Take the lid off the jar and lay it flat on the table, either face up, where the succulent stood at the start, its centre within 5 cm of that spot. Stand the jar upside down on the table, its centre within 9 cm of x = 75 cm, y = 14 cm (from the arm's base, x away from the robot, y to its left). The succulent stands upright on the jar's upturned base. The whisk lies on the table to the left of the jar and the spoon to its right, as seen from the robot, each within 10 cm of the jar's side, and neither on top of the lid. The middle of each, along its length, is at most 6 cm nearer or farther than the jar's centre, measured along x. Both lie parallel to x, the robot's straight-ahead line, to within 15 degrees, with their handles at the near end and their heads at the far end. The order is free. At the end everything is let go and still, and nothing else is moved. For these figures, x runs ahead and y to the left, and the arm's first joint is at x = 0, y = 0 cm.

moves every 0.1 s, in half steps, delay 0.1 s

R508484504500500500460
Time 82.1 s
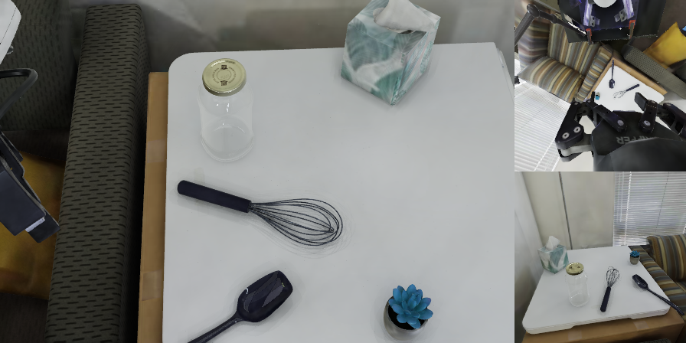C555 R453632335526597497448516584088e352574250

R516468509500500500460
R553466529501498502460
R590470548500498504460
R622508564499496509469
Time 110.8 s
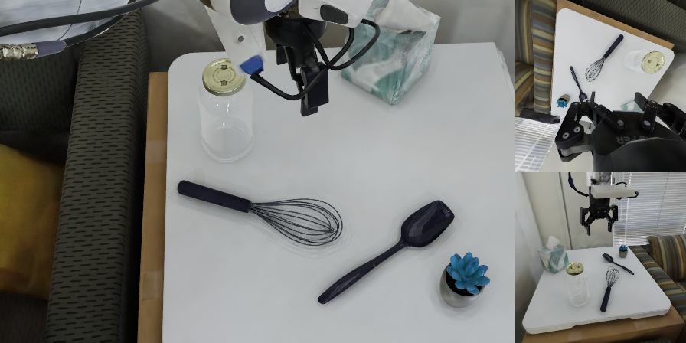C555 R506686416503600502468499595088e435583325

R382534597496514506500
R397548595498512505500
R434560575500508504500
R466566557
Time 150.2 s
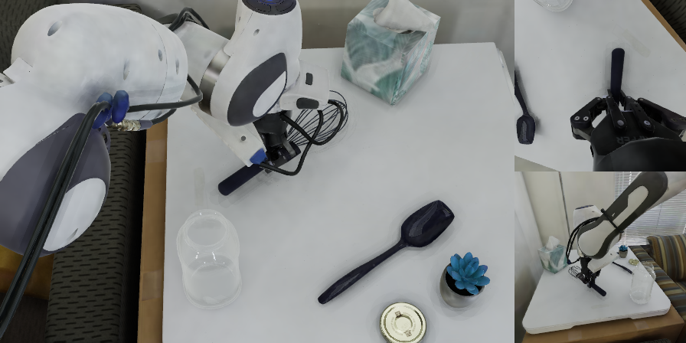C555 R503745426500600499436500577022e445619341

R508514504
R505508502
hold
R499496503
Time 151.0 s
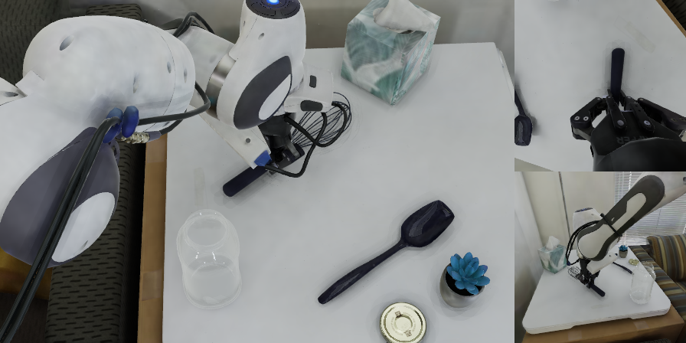C555 R504747427500600500437500577022e446622341

R499498496
R497498497
R497498497
R499498496
R499498496
R499498496
R499498496
R499498496
R499498496
R499496498
R499496498
R499496498
R501496497
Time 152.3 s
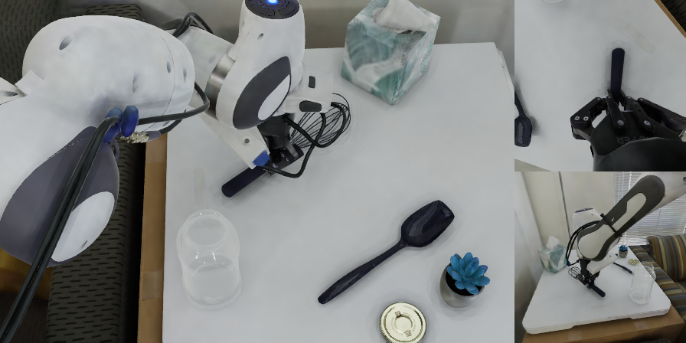C555 R504747426500600499437500577022e446622341

hold
hold
hold
hold
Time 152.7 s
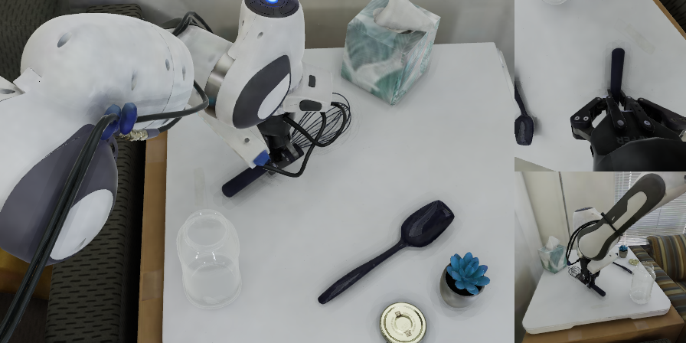C555 R504746426500600499437501577022e446621341

hold
hold
R501500502502502499540
R501500502502502499540
R501500502502500499540
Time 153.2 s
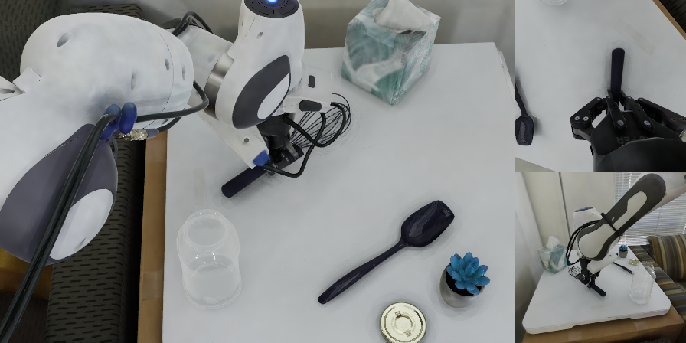C555 R504746426500600499437501578032e446621341

R501500502502500499540
R501482502500498500540
R501462502498496501538
R488438496483482500529
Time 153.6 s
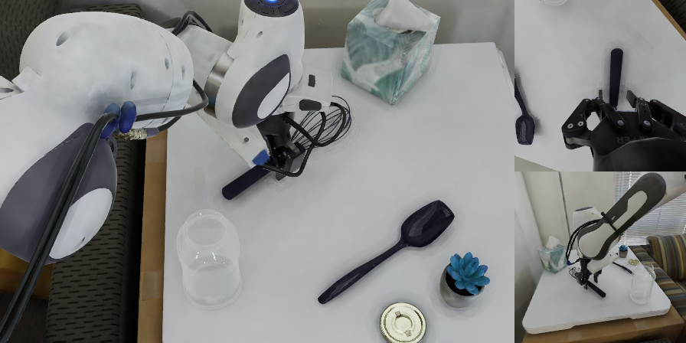C555 R504745426500600500437501578068e445620341

R472418487468468501519
R451412476453450500510
R438414470445440501500
R431430462441434501500
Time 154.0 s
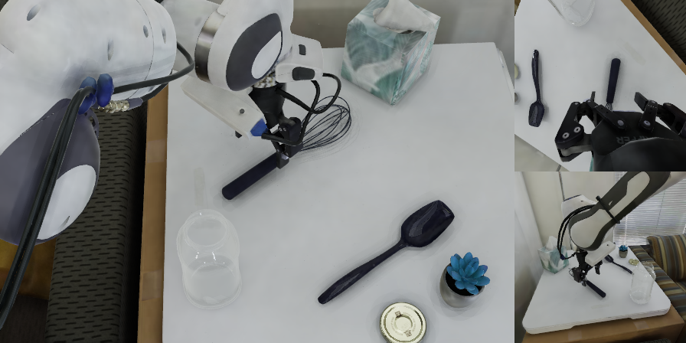C555 R498732423503598481424514564088e441616343

R432448455436432500500
R435466449436432500500
R440478447434432501500
R442488447434432499500
